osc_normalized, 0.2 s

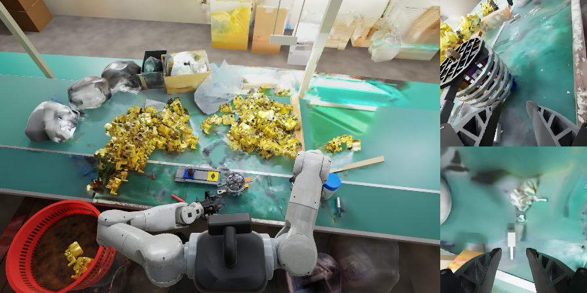R 414 -424 76, -1 0 -100, -24 97 0, 32. L 331 7 79, 40 -74 -54, -87 -12 -48, 29. Camera -119 31 1310, 54 -2 -84, -5 -100 -1

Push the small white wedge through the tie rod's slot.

[-0.002, 0.001, -0.046, -0.002, 0.003, 0.004, 0.22, -0.003, -0.003, 0.001, 0.000, 0.001, -0.006, 0.31]
